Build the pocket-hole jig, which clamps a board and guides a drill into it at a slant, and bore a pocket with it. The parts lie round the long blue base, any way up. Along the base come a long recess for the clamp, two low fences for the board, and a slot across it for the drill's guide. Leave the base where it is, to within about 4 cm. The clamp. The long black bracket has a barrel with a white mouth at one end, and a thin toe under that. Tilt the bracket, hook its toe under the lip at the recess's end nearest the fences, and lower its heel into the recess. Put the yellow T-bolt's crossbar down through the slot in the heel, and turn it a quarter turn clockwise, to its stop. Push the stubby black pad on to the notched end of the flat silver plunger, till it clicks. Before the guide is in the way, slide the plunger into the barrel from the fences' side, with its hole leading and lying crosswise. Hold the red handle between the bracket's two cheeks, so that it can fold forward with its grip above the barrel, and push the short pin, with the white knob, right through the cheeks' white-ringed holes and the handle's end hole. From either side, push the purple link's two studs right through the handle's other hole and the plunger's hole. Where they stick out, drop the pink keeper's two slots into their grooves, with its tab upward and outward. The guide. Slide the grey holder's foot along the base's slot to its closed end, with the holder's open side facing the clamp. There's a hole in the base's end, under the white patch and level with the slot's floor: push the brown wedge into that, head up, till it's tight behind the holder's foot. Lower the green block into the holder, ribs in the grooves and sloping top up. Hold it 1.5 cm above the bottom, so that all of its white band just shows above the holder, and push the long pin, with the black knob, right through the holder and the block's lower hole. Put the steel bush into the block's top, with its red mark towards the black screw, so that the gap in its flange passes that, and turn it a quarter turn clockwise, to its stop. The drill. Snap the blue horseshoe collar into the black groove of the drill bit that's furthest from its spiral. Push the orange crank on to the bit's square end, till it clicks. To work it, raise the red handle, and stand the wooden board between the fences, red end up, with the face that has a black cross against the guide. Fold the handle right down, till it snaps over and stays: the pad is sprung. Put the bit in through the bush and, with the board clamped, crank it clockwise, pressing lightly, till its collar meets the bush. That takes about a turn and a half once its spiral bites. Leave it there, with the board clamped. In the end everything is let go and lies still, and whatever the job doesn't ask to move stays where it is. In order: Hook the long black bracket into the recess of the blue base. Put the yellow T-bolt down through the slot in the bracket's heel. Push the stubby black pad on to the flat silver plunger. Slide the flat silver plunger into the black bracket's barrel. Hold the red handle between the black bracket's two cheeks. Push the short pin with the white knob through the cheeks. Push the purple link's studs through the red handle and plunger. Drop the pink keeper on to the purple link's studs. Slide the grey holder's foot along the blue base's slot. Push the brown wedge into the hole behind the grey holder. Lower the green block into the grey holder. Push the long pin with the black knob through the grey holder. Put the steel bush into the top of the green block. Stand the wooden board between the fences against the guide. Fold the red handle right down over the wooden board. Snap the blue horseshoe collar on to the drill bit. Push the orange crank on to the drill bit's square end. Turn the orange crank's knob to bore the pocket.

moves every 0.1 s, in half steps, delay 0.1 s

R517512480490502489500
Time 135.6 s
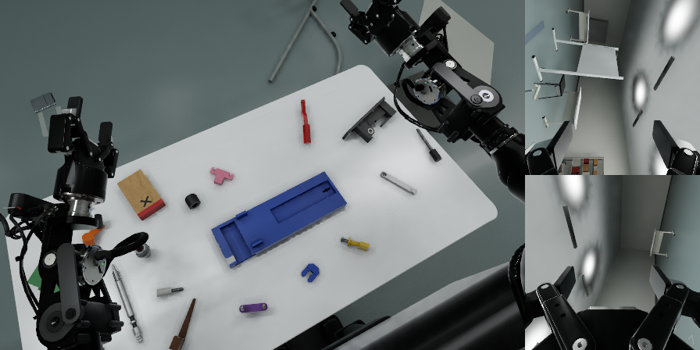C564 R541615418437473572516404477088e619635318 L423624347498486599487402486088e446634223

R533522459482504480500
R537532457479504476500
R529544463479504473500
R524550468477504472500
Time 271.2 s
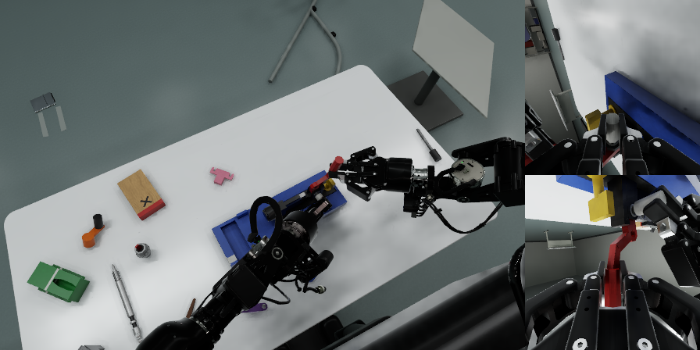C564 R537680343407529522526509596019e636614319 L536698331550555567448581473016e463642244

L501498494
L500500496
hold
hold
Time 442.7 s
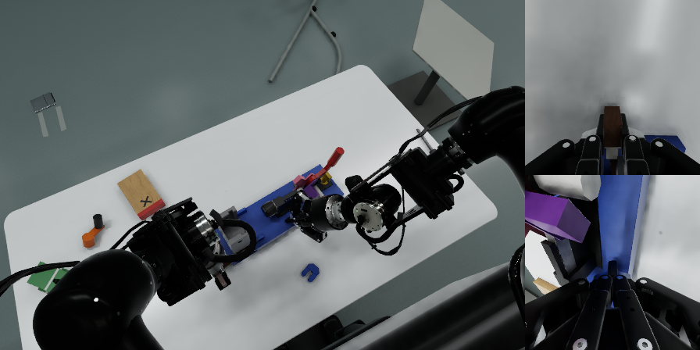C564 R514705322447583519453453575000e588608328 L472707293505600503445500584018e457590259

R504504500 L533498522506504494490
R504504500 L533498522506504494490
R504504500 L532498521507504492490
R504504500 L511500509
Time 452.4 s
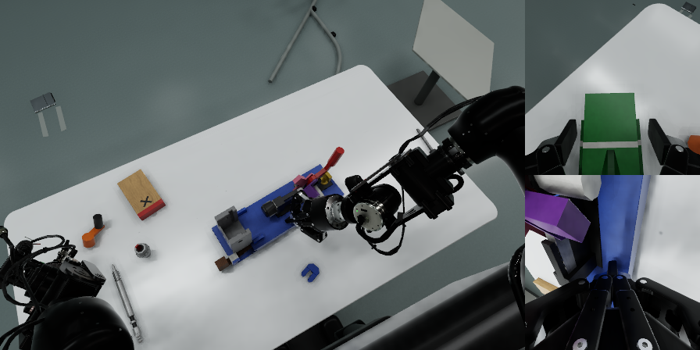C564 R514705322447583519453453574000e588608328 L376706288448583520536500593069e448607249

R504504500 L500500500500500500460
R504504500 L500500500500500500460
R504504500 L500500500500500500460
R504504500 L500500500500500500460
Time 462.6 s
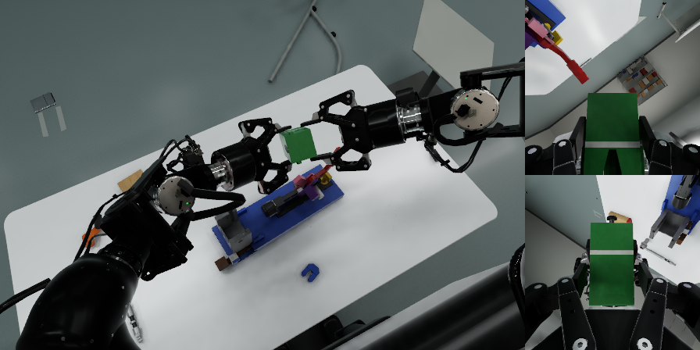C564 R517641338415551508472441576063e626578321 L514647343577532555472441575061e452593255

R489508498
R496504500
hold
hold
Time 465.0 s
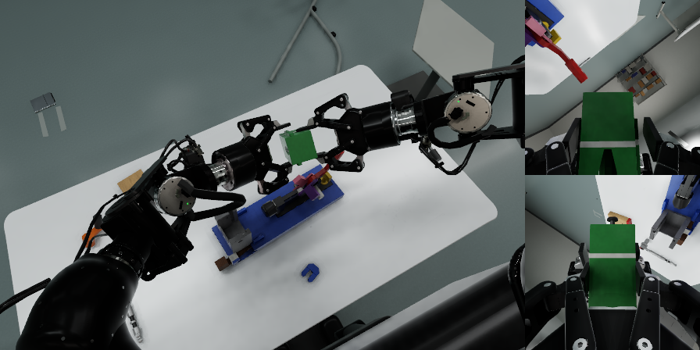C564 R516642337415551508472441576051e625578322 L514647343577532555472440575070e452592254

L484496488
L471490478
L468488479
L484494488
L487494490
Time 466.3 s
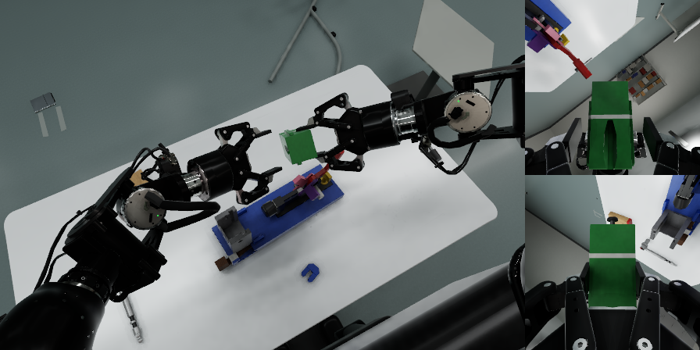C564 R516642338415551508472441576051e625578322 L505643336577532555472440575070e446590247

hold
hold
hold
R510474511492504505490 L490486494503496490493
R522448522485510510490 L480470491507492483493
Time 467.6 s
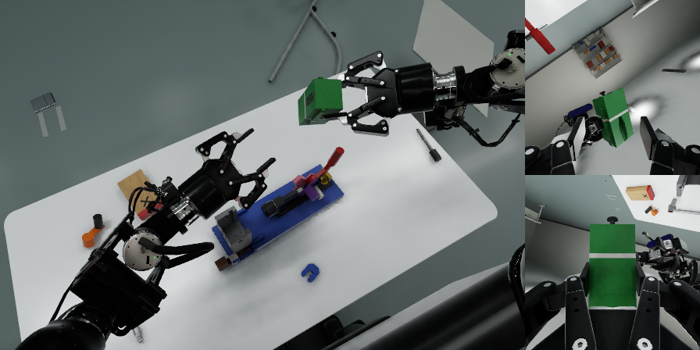C564 R526623349406534510500472596051e638580315 L499637336571490570437447556064e442608240

R515482523471512518490 L524504535510492471500e529588515
R510486518471510518490 L522504522506496482500e521568501
R509490517471510518490 L503508507500498493500
R505494515471510518490 L497504501
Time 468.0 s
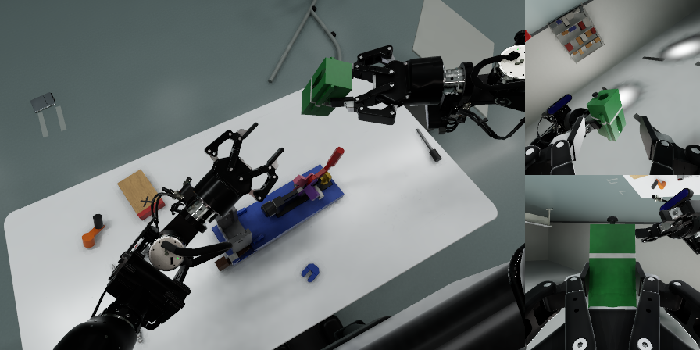C564 R528619353404523512511494599051e639582315 L502637340567478571429453552064e445619242

R504498514471508518490
R499502509471506518490 Le500524484
R496504507471506518490e499526509 Le501528482
R493508503471504518490e498528511 L496502500
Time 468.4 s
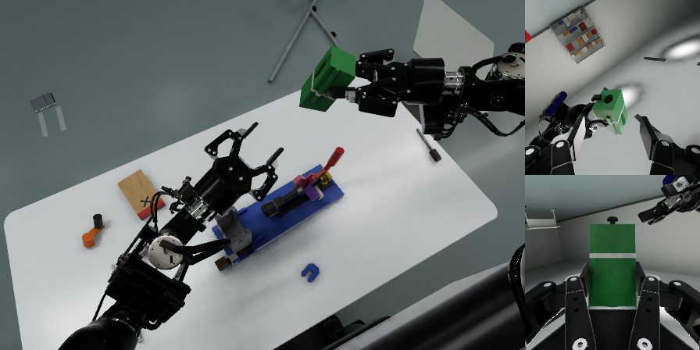C564 R528618356402513514516516597051e639585316 L502637340566478572428453552064e445621241

R492510502468504518490
R488514500468502518490
R486514496470502519490 Le504524486
R482520494470502519490 Le503528483
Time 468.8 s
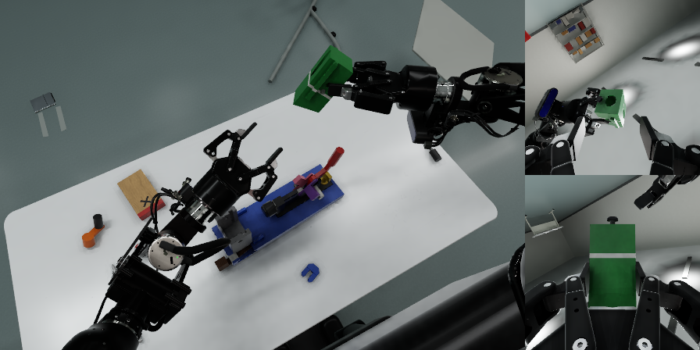C564 R526620357401503516516540590051e637590319 L502637340567478571429452552064e446622240

R481522493468500518490 L497504501
R477528491468498518490
R474528489470498519490e485560514
R470534484471496518490e484572511
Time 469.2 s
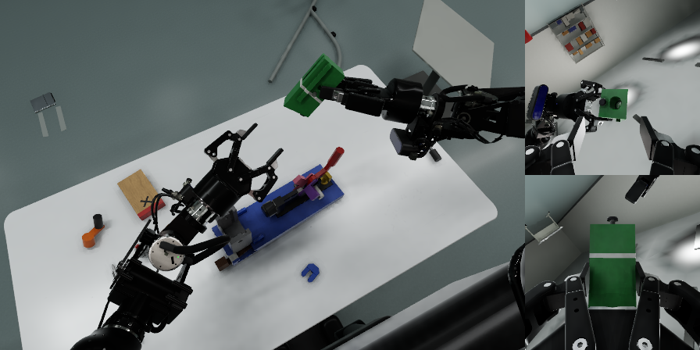C564 R522625356402493517509561579051e633598322 L502637340566478571429453552064e446625238

R473532486473496519490 Le504522486
R479524488480496514490 Le506524485
R482518487486498508490
R484512488489498507490e496544495
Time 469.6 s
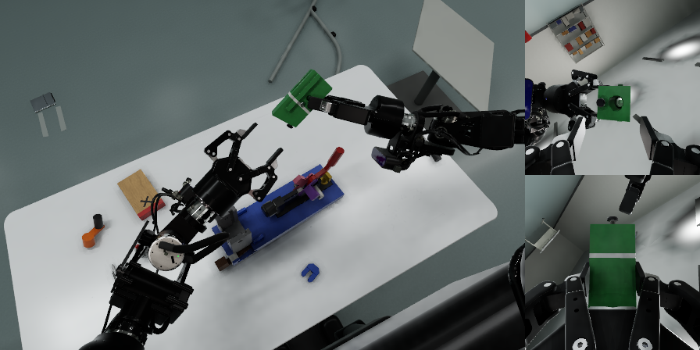C564 R518630354402486517502572569051e630609324 L502637340566478572429453552064e447628237

R486512489491496507490e500550493
R489512496491498507490
R490512494492498505490 Le504518489
R490510489492498505490 Le506520490
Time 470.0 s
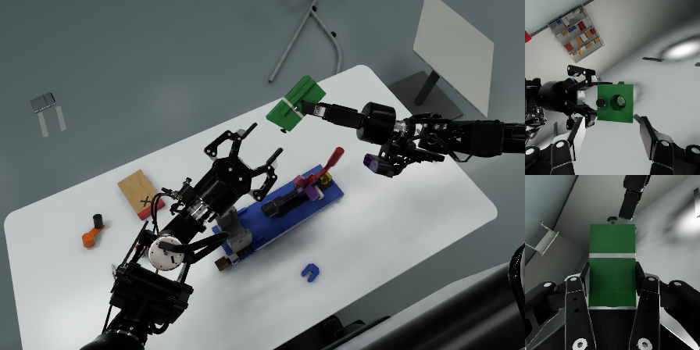C564 R515633353403484517498576565051e629616323 L502637340567479571429452552064e447628237

R489508491492498505490e499538490
R489506491494498506490e501542487
R495504497495500504490
R498502496
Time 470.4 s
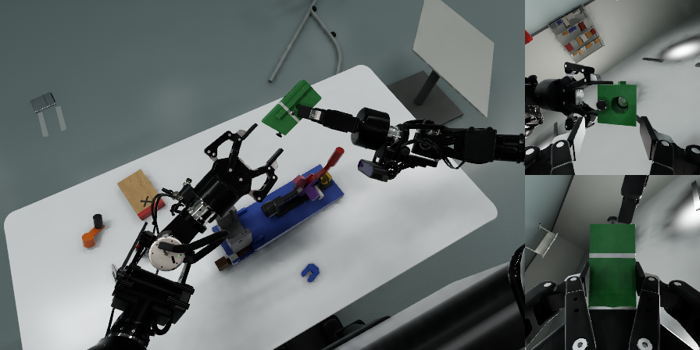C564 R514635352403482517496579562051e629620322 L502637340566478572429453552064e447630236

hold
R499498497
R499498497
hold
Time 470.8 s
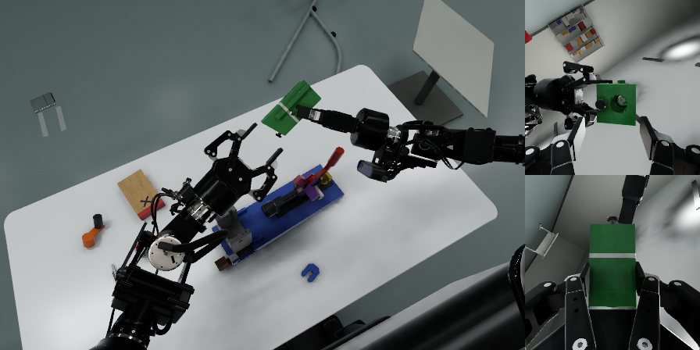C564 R514634352403482517496579562051e629621321 L502637340566478572429453552064e448630236

L510492511498500499500
L518488520
L520482521499502497500
L512486514
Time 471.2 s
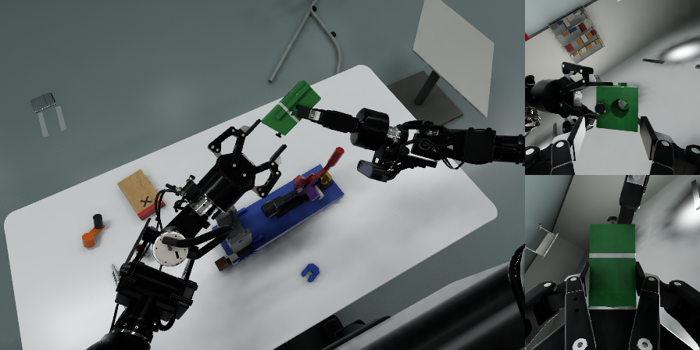C564 R513634352403482517496579562051e629621321 L504636343566479572428455553064e449630238

L511490513
L511492513
L511492513e512512507
L510494511e511512504
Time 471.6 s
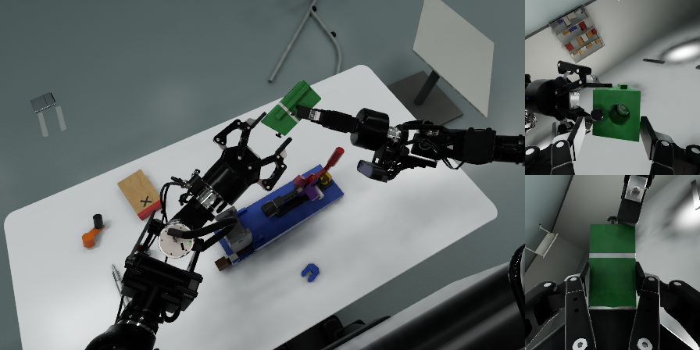C564 R513634352403481517496579562051e629621321 L507635346567479571429454553064e450630240

L508496510
L510498511
L507496509
L502496504
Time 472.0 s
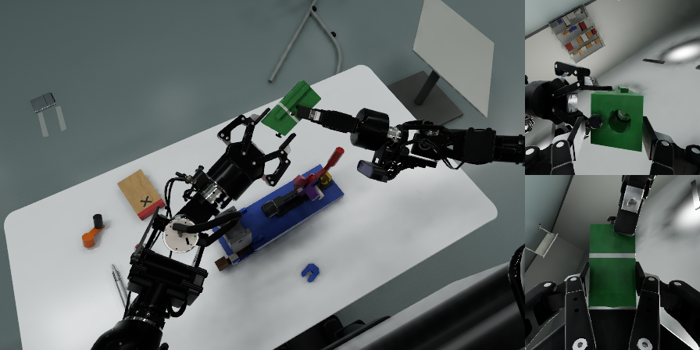C564 R513634352403481517496579562051e629621321 L508634347567479571428455553064e452632241

hold
L500496500
L502496501
L502496501
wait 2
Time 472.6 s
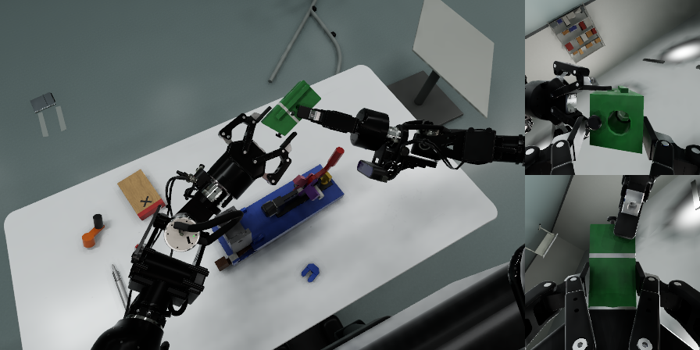C564 R513634352403481517496579562051e629621321 L508634348567479572428455553064e452632242

hold
L500500500500500500460
L500500500500500500460
L500500500500500500460
L500500500500500500460
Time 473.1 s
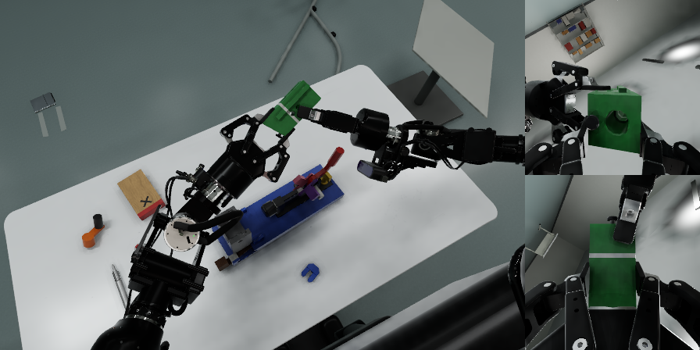C564 R513634352403481517496579562051e629621321 L508634348566479572428455553049e452632242

L500500500500500500460
L500500500500500500460
hold
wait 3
R500500500500500500514
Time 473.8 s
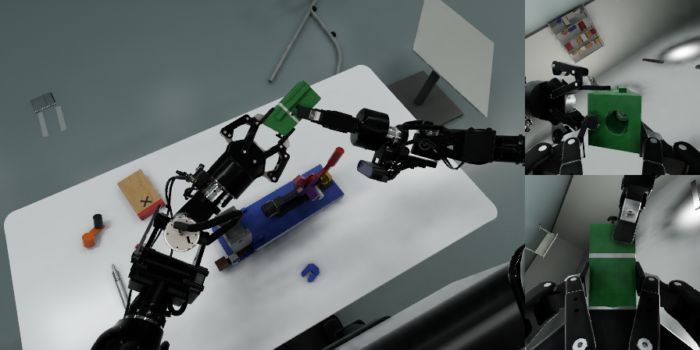C564 R513634352403481517496579562051e629621321 L508634348566479572428455553049e452632242

R500500500500500500510
R500500500500500500508
hold
hold
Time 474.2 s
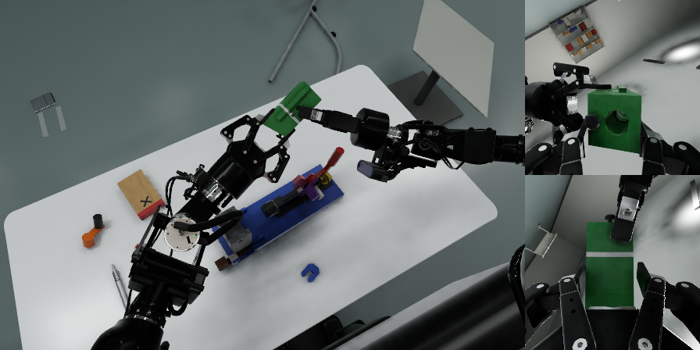C564 R513634352403481517495579562061e629621321 L508634348567479572429455553049e452632242

hold
R514506496
R524508495
R528510496
R517506499e518514485
R513506498e516520484
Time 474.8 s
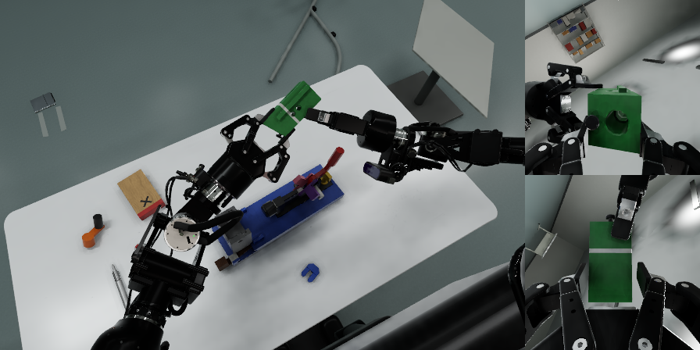C564 R518635351403481516495578562061e632621320 L508634348566479572428455553049e452632242

R514504499
R515504498
R517504499
R515502498
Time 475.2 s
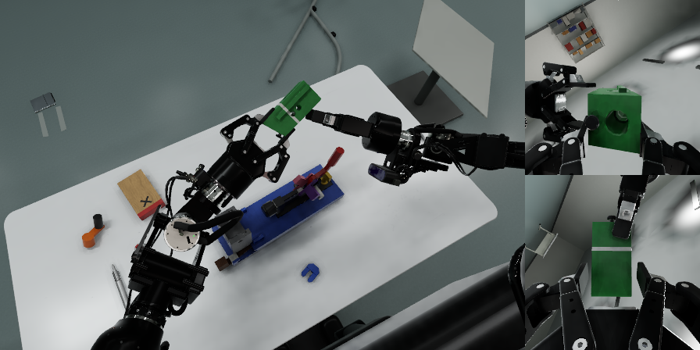C564 R520636351403481517495579562061e634623318 L508634348566479572428455553049e452632242

R513504498e514516485
R507502500e510516487
R503502502
hold
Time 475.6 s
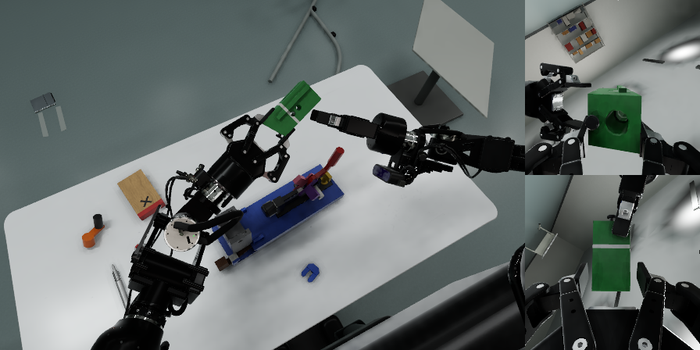C564 R522636350403481516495578562061e636624316 L508634348566479572428455553049e452632242

hold
R529500510497500489479
R557498518494498478479
R561494522499500478487
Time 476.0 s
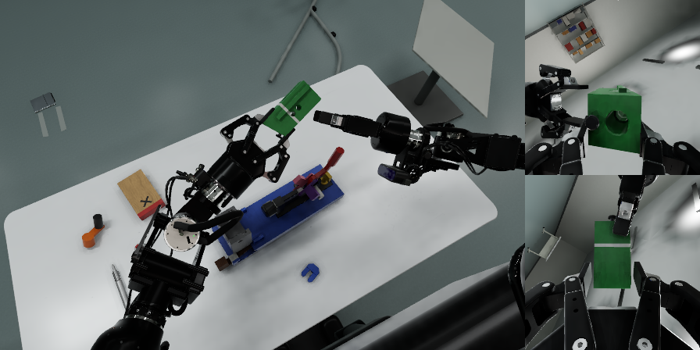C564 R527636352402489516501580559042e640620315 L508634348566479572428455553049e452632242

R558506523499500474500
R560522524496500467500e536460479
R545516522498500476500e525478482
R543520521499502478500 L495504492497504512490
